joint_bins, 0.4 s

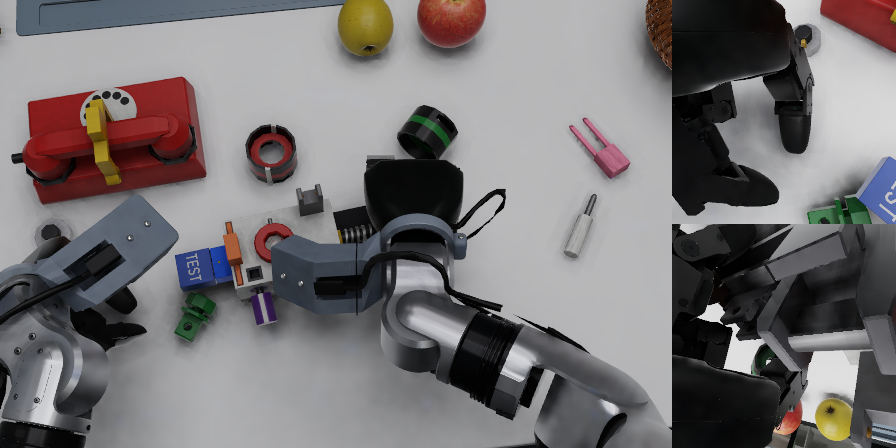R joints -35 -9 60 19 -40 62 3, 313 -42 18, 0 -3 -100, 99 13 -1, 65, tips 0 43 130, -2 120 125, -41 42 60. L joints -8 36 -11 -5 38 54 -41, 244 203 37, -30 -51 -81, -84 -26 48, 28, tips 5 -65 119, 1 -107 125, -40 -49 61. Camera 54 30 776, 34 -3 -94, -8 -100 0

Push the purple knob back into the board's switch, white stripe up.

132 125 123 123 127 136 128 134 128 128 128 128 128 128 128 128 128 128 128 128 128 128 128 128 92 128 128 128 128 128 128 128 128 128
